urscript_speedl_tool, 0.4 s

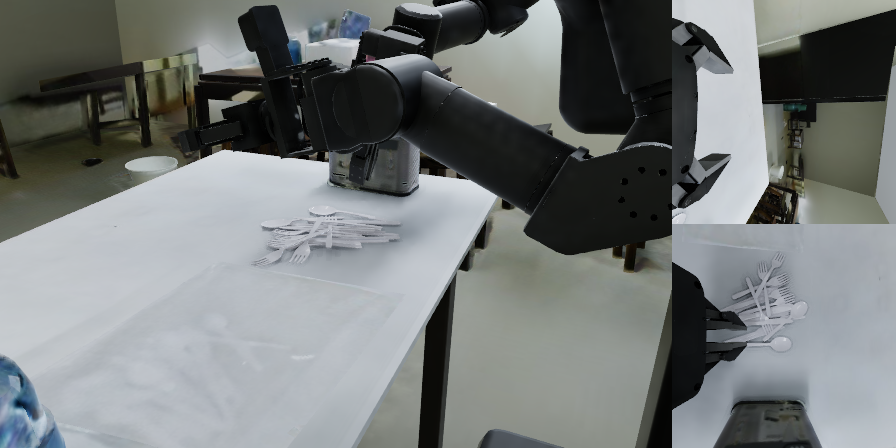R 42 299 985, -21 98 7, 39 1 92, 19. L -172 191 802, -78 30 56, 58 -1 81, 107. Camera 392, 0 37 93, 100 0 0

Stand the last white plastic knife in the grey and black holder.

speedl(in_tool([0.000, -0.032, 0.025, -0.01, -0.16, 0.02]), a=5) # right
rq_move(210) # right
speedl(in_tool([0.000, 0.000, 0.000, 0.00, 0.00, 0.00]), a=5) # left
rq_move(0) # left
